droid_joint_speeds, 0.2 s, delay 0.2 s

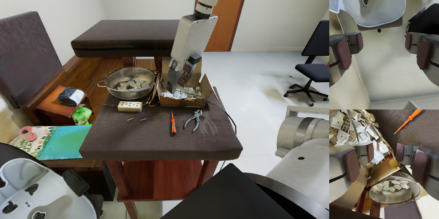R joints 61 61 126 86 138 -70 16, 492 -403 117, 24 8 -97, -20 98 4, 60. L joints -151 -73 113 -106 -71 149 -24, 443 441 -26, -6 -1 -100, -65 -76 5, 102. Torso joints 215. Base. Head -35 40. Camera 48 -35 475, 63 -43 -65, -57 -82 0

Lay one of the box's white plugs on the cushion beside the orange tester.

[-0.68, 0.22, 0.40, -0.82, -0.24, -0.41, -1.42, 0.41, 0.00, 0.00, 0.00, 0.00, 0.00, 0.00, 0.00, 0.00, 0.000, 0.000, 0.000, 0.01, 0.00, 0.00]
